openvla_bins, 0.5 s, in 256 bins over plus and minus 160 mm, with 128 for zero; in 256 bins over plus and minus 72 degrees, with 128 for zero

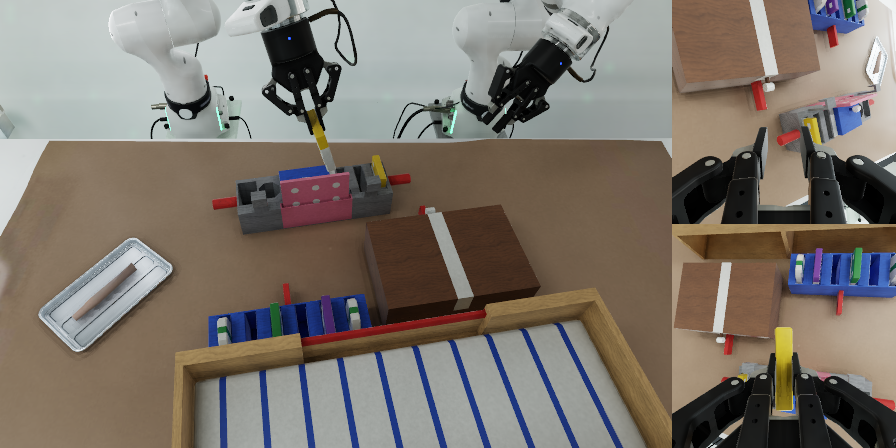R -34 -166 782, 27 83 49, -95 32 -1, 17. L 306 -198 910, -59 73 35, -79 -43 -44, 30. Camera 860, 0 -60 -80

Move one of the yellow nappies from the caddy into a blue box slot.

108 229 103 127 123 139 0 128 128 128 128 128 128 88
